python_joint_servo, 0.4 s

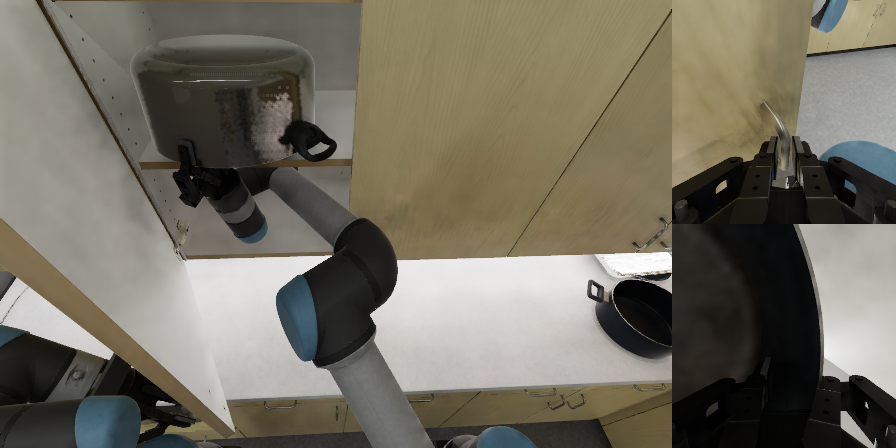R joints -144 -34 41 -283 -76 -151, 380 227 771, -23 12 97, -88 41 -26, 17. L joints -176 -150 139 -67 -134 107, 80 259 441, -10 -71 -70, -99 14 0, 14. Camera -61 19 1074, 67 -3 -75, -2 -100 2
right.servo_j([-2.506, -0.601, 0.713, -4.936, -1.333, -2.631])
right.gripper.move(0.017)
left.servo_j([-3.078, -2.616, 2.422, -1.166, -2.344, 1.867])
left.gripper.move(0.014)

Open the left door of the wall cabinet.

right.servo_j([-2.505, -0.599, 0.721, -4.939, -1.342, -2.634])
right.gripper.move(0.000)
left.gripper.move(0.013)
